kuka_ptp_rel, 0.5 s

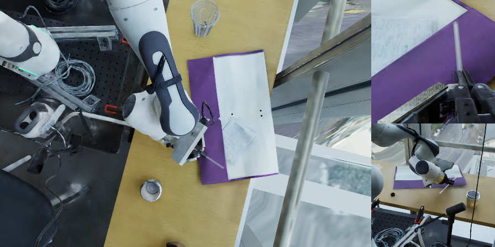R joints 39 63 -51 -112 159 153 69, 651 -195 29, 72 -26 -64, -33 -94 1, 4. Camera 569 -139 867, -1 4 -100, 97 25 0

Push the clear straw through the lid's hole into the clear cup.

PTP_REL {A1 2.24, A2 -1.40, A3 -2.42, A4 -1.73, A5 -3.37, A6 0.13, A7 3.29}
GRIP(0.0)
